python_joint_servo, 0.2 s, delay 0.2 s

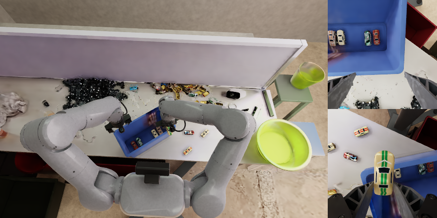R joints 38 -69 -43 -107 0 -40 47, 354 -50 248, 1 0 -100, -38 92 0, 30. L joints 117 67 -98 -119 -28 -18 -38, 335 224 247, 1 1 -100, -56 83 0, 82. Camera -13 -34 1224, 44 1 -90, 5 -100 1
right.servo_j([0.661, -1.209, -0.742, -1.867, 0.000, -0.692, 0.816])
right.gripper.move(0.030)
left.servo_j([2.043, 1.162, -1.709, -2.075, -0.488, -0.317, -0.661])
left.gripper.move(0.082)

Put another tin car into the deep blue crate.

right.servo_j([0.497, -1.568, -0.620, -1.515, 0.060, -0.771, 0.842])
right.gripper.move(0.000)
left.servo_j([1.968, 0.948, -1.498, -1.901, -0.260, -0.578, -0.693])
left.gripper.move(0.083)
